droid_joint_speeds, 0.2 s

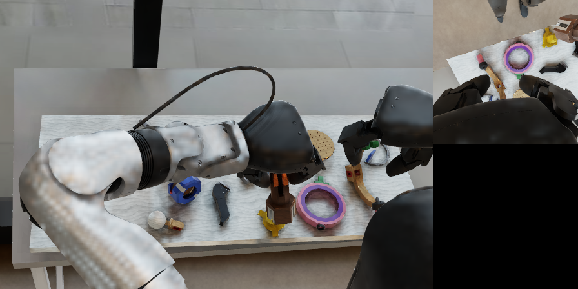R joints -47 -63 32 16 -13 -49 23, 302 -139 184, -6 8 -99, 26 96 6, 40, tips -22 74 125, -20 121 117, -53 60 56. L joints -94 59 -104 -15 7 -8 22, 278 0 183, 22 -23 -95, 0 -97 24, 23, tips 2 68 127, 2 98 131, 42 40 58. Camera -135 202 780, 61 -16 -78, -8 -99 14

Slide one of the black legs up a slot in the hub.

[0.00, 0.00, 0.00, 0.00, 0.00, 0.00, 0.00, 0.53, 0.000, 0.000, 0.000, 0.000, 0.000, 0.000, 0.000, 0.000, 0.000, 0.15, 0.04, 0.10, -0.14, -0.58, -0.07, 0.02, 1.00, 0.000, 0.000, 0.000, 0.000, 0.000, 0.000, 0.000, 0.000, 0.000]
